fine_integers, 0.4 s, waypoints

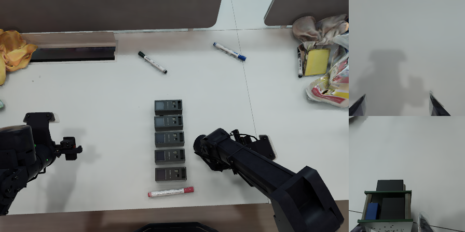R 303 -279 57, 17 -85 -49, -98 -19 0, 44. L 338 304 142, 57 -1 -82, 0 -100 1, 60. Camera 158 -3 756, 38 -2 -93, -3 -100 1
30272,-27896,5748,17525,-14475,10204,4352,33823,30427,14249,29888,15,9452,5992

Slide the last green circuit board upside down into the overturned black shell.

30606,-27480,6708,17671,-14715,9827,0,33814,30424,14238,29889,0,9436,6088
